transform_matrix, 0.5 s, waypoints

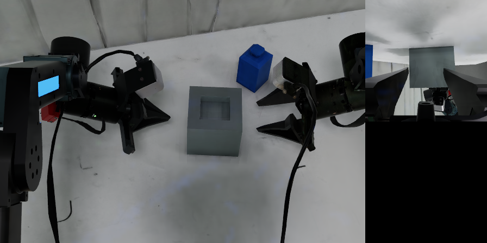R 442 -169 52, 25 82 -51, -95 31 4, 57. L 464 7 63, -2 -85 -53, 100 -1 -2, 0. Camera -47 72 776, 57 -11 -82, -19 -98 0
right matrix: -0.189 -0.950 0.247 0.442 -0.479 0.309 0.822 -0.169 -0.857 0.037 -0.513 0.052; gripper: 0.057
left matrix: -0.008 1.000 -0.021 0.464 0.533 -0.014 -0.846 0.007 -0.846 -0.018 -0.533 0.063; gripper: 0.000

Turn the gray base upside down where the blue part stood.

right matrix: -0.122 -0.972 0.199 0.438 -0.439 0.233 0.868 -0.155 -0.890 0.018 -0.455 0.031; gripper: 0.056
left matrix: -0.009 1.000 -0.009 0.467 0.539 -0.003 -0.842 -0.002 -0.842 -0.013 -0.539 0.061
